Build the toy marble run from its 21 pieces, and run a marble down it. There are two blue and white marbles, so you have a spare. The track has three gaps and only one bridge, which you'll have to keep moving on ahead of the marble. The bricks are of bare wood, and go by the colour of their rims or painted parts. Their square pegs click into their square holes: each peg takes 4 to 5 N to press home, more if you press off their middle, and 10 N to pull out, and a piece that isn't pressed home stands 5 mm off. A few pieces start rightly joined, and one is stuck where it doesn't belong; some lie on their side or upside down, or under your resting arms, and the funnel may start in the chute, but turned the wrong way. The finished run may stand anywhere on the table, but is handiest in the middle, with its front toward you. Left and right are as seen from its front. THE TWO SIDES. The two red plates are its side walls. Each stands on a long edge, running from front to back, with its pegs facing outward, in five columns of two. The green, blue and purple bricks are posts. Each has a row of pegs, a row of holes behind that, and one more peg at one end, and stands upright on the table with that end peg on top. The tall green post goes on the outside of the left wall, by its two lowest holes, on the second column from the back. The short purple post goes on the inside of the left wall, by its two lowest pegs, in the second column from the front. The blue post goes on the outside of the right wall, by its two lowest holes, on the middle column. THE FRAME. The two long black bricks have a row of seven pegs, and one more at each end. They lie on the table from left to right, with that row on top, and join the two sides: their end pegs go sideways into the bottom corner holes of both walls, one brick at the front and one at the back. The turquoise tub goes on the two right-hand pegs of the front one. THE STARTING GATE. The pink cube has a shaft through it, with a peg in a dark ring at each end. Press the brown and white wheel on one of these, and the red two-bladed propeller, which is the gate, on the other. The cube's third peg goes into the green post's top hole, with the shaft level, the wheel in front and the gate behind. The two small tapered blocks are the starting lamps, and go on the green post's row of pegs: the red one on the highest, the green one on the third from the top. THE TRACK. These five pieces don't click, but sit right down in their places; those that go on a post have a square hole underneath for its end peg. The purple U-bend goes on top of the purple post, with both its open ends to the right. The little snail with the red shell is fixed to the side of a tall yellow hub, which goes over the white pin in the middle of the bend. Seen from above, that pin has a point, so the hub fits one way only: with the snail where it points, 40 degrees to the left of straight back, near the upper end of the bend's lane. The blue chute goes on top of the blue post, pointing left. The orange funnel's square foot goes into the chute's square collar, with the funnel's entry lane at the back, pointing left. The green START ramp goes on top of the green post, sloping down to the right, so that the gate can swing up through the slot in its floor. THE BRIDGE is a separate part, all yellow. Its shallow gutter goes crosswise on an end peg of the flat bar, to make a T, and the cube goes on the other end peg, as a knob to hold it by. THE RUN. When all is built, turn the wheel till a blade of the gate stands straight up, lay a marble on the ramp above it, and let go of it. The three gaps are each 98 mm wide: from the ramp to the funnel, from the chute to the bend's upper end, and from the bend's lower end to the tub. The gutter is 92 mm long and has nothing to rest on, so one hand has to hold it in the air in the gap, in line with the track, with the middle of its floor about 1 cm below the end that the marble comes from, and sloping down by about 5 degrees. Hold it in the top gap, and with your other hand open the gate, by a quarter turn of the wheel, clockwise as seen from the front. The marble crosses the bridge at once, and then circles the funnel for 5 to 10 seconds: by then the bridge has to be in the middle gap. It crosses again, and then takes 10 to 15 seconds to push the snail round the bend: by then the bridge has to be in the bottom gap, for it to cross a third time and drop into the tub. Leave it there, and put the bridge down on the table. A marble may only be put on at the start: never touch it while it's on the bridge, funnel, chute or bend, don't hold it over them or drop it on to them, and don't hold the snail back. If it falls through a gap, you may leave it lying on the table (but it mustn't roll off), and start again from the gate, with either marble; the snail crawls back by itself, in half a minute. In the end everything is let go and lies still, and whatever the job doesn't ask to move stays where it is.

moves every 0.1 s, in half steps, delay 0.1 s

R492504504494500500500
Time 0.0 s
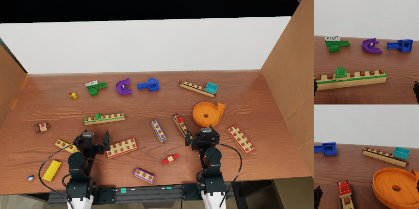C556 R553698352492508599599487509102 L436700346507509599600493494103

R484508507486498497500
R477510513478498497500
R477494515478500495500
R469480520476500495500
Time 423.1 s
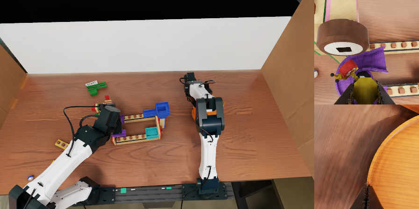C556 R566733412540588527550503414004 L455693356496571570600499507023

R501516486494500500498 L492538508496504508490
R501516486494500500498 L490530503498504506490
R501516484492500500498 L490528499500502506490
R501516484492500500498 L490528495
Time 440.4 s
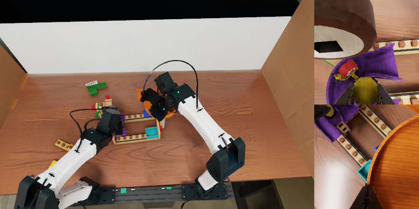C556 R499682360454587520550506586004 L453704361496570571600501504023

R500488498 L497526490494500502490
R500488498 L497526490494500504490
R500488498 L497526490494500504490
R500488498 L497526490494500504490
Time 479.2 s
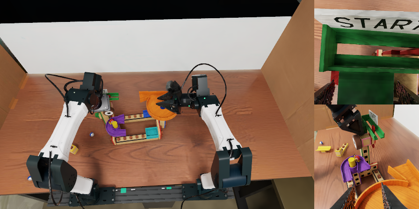C556 R505668367406529515516500599030 L438684371490588547598502518066

L504416460512502501500
L501416442514502503500
L494414438522500501500
L489412439526498501500
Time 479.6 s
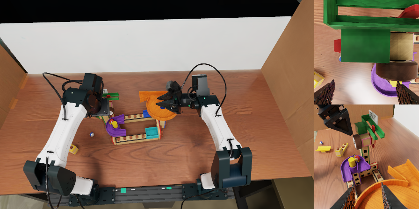C556 R505668367406529515516500599030 L440680361490591540599504514066

L467442446520498505500
L447476455511500511500
L436500460503502516500
L425510476497506518500
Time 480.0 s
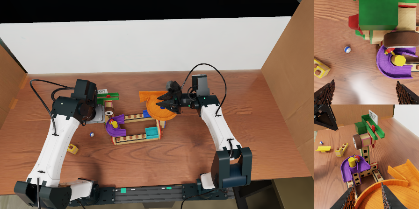C556 R505668367406529515516500599030 L436677351490590541599505514066

L420512491495510520500
L416516501493512520500
L442504507499512516500
L442508507499514514500
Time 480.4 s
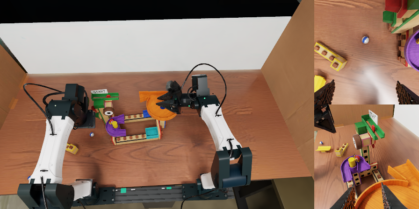C556 R505668367406529515516500599030 L425684348484593532598513512066

L434510502497514514500
L418520499493514516500
L440508503497512514500
L440508497497514512500
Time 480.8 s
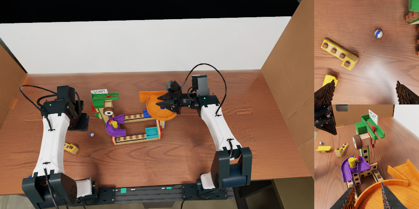C556 R505668367406529515516500599030 L416690346482595524598517506066

L432510492497514510500
L421520487493514510500
L442510495497514510500
L444508491498516508500
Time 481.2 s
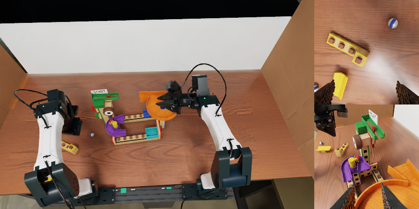C556 R505668367406529515516500599030 L407696343483597516598517500066

L437512482498516508500
L423522474496516506500
L443510485500514508500
L447510481500516506500
